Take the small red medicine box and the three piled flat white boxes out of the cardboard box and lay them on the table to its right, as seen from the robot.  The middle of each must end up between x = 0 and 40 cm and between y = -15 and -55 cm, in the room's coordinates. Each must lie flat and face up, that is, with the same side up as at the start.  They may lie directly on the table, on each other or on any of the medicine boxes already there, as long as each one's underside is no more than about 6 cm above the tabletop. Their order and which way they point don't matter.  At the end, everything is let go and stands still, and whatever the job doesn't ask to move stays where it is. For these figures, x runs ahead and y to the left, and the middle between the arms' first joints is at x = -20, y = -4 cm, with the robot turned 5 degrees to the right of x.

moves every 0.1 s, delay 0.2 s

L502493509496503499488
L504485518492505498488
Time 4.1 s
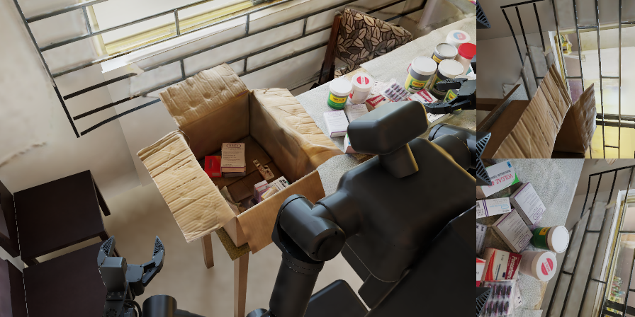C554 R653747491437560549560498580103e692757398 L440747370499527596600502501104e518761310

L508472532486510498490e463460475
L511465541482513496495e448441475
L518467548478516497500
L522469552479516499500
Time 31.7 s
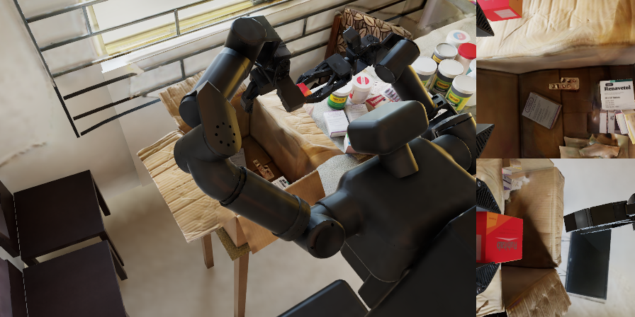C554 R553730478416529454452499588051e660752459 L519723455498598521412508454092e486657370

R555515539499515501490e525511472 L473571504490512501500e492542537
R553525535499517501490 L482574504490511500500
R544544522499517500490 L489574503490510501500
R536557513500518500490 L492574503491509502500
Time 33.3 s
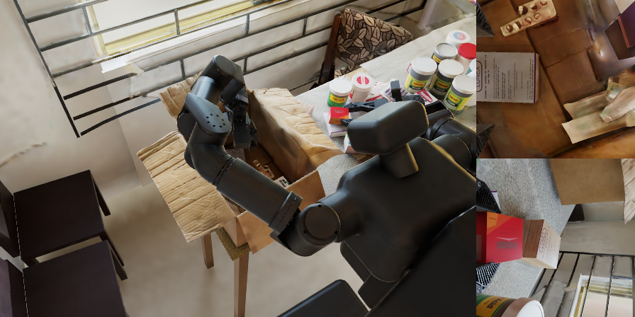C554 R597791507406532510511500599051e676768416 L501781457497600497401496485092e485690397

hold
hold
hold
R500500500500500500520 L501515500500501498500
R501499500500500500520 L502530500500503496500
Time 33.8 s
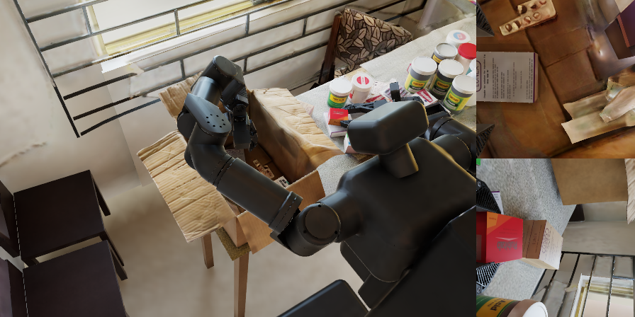C554 R597792507406531510511500599051e674769416 L500781457497600497401496485092e485691397

R501499500500500500516 L502540497499502496500
R501499500500500500507 L503541497
R502499499 L503532498
R503499499 L503522498
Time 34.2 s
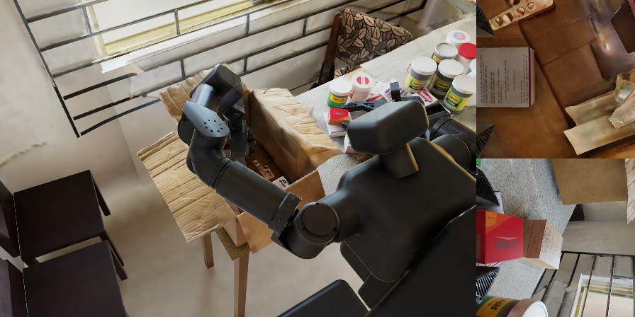C554 R597791507406531510511500599069e674769416 L500793458500600497401499488092e485697398

R502500500 L501510500
L501503500
hold
hold
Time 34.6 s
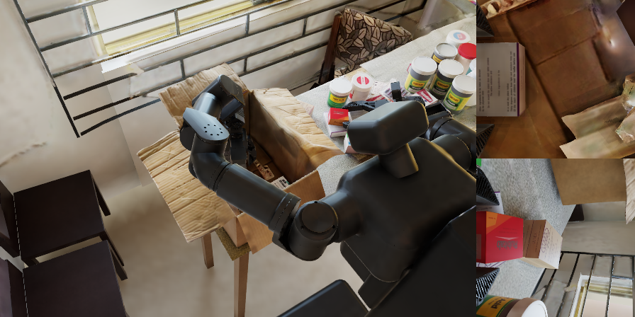C554 R598791507406531510511500599070e675769416 L501800457501600496401500488092e485702399

R500501500500500500525 L500499500500500500462
R500501499500500500525 L500499500500500500462
R500500499500500500519 L500498501500500500468
R500500499500500500507 L500499500500500500484
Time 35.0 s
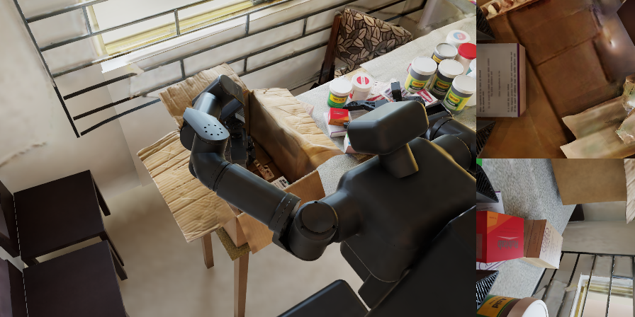C554 R598791507406531510511500599081e675769416 L501800457501600496401500488079e485702399

R503488499 L500487500500500500486
R506476498 L500475500500500500486
R501465492501498500500 L499452501501495501486
R493461486502496500500 L499437499500490500490
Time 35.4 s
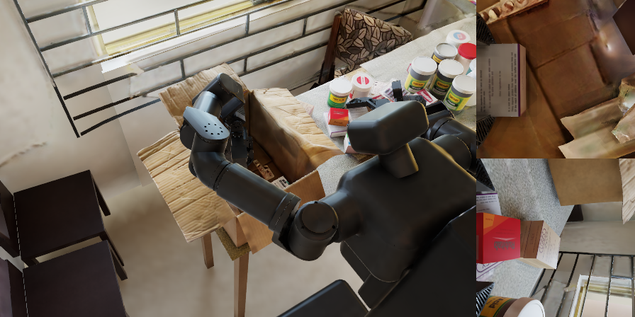C554 R598788507405531510511501599095e675768416 L502797457501600496401501488069e485700398

R484460483502494500500 L499439499500482500490
R480461483502493500500 L501448498500475500490
R479459489502491499500 L503454493499473500490
R479457494501490499500 L503455492499472500490
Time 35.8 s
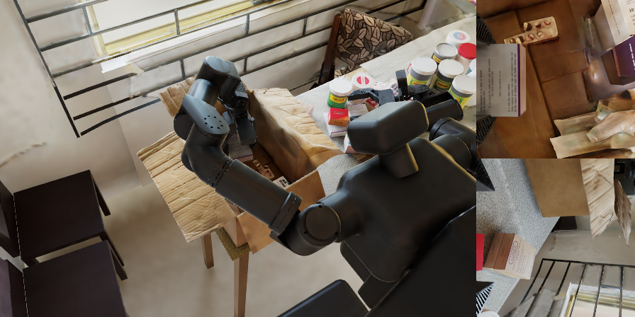C554 R595773502405531505505500600095e678766417 L505776456504600495405502468069e483687393

R481454500501489499500 L505455492499472499490
R482454502501489499500 L506454493499473499490
R479456500502489499500 L506454494499473499490
R476459494502489499500 L507455494500473499490
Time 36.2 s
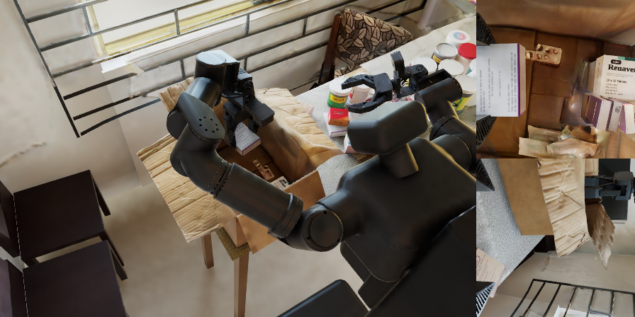C554 R587756499406532491491500600095e679762430 L508758453509599494426502432069e481675382

R472464487501489499500 L509459495500472500490
R470468482501489499500 L512462498500472500490
R468473475501489499500 L516470503500473502490
R467476472501490499500 L519476508500473503490
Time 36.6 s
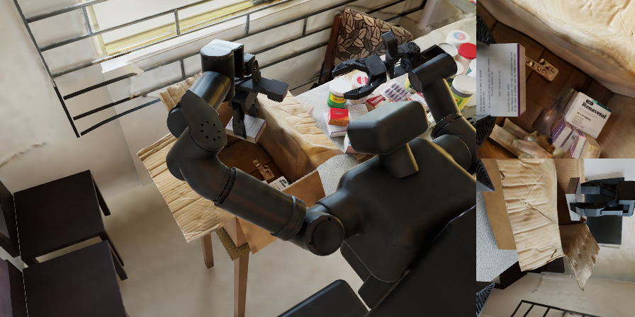C554 R578741495409533477476500597095e675756446 L512742451513599496461502408069e482664373

R466479471501491499500 L524484511500474504490e522478511
R466480470501491499500 L525489514500473505490e526481519
R465482469501491500500 L528493514499474505490
R463484470501492500500 L527494516499474505490
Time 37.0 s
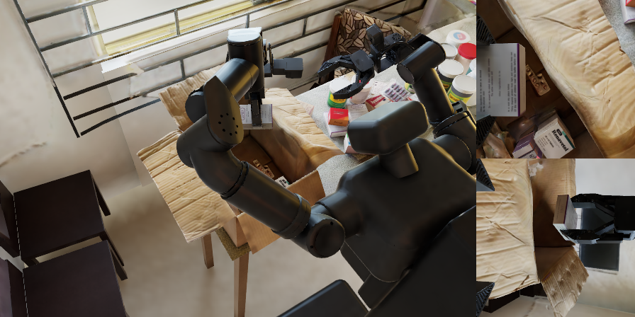C554 R565732484413535465463501593095e668752455 L520734455511599500503500400069e490655374

R460491471501495500500 L522494514500479504490
R458496473501496500500 L518495511500484503490
R461501476 L512497508499488502490
R464502479e468506500 L509498506499492502490
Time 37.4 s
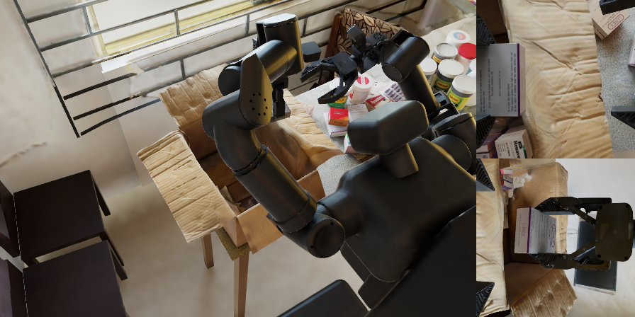C554 R550728473417536458455500589095e657751461 L529732461505600502538500407069e501649384

R473502484e475506498 L504499504500496501490
R480501486 L502499502e496505503
R490501494 Le494506502
R496500497
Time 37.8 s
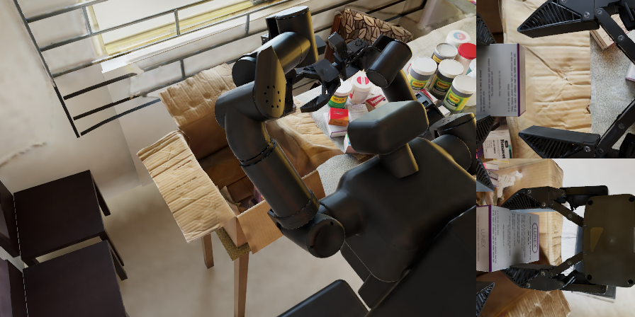C554 R538729466417536456453500589095e647753461 L532732463502600502547500411069e506649388

hold
hold
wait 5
R499502501500500500461
R499503502500500500461
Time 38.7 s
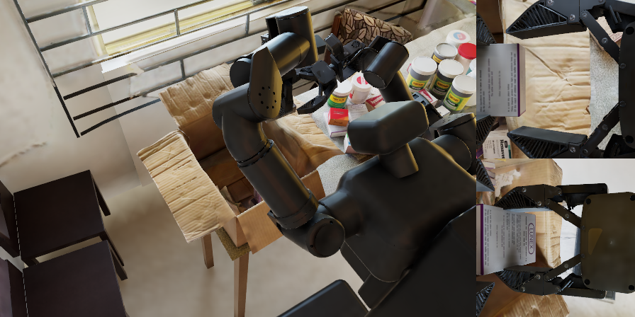C554 R536729464417536456453500588095e645753461 L532732463503600502547500412069e505650389

R499502501500500500467
R500502500500500500484
R500501500500500500484
R500501499500500500484
